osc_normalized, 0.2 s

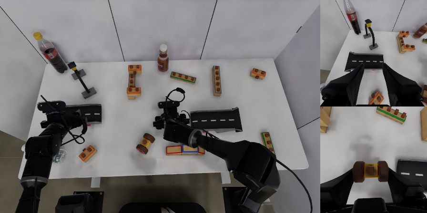R 323 -40 47, 52 -3 -86, 5 -100 6, 76. L 299 332 183, 73 6 -69, 8 -100 0, 47. Camera 2 13 852, 43 -1 -90, -2 -100 0

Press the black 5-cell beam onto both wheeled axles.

[-0.069, -0.007, -0.001, 0.034, -0.123, 0.160, -0.31, 0.000, 0.000, 0.000, 0.000, 0.000, 0.000, 0.05]
